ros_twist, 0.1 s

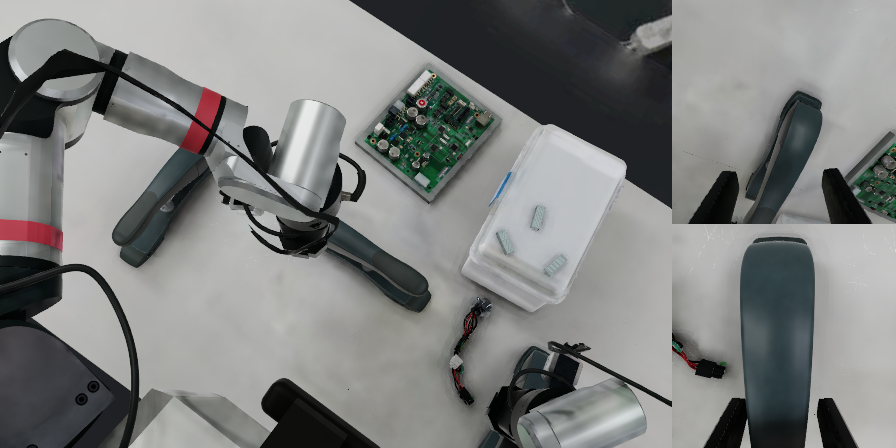R 285 -230 69, 0 -1 -100, 10 -100 1, 51. L 336 170 143, 0 -1 -100, 90 44 0, 60. Camera 142 -11 1090, 22 16 -96, 58 -81 0

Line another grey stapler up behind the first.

right_twist: {linear: {x: 0.000, y: -0.002, z: 0.004}, angular: {x: 0.00, y: 0.00, z: 0.00}}
right_gripper: {position: 0.009}
left_twist: {linear: {x: -0.079, y: 0.235, z: -0.002}, angular: {x: -0.03, y: 0.05, z: 1.25}}
left_gripper: {position: 0.060}
